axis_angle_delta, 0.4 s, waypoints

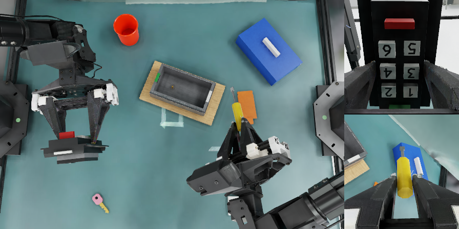R -47 -133 198, 93 2 -35, 27 -67 69, 15. L -78 167 223, -99 -12 1, -12 99 -7, 48. Camera -149 -7 769, 21 1 -98, 0 -100 -1

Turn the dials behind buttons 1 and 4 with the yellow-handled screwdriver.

right position: 4.3 1.4 0.3; rotation: -0.19 0.93 -0.32 13.0; gripper: 0.0
left position: -1.6 3.0 -0.4; rotation: 0.96 0.16 -0.23 5.4; gripper: 0.4
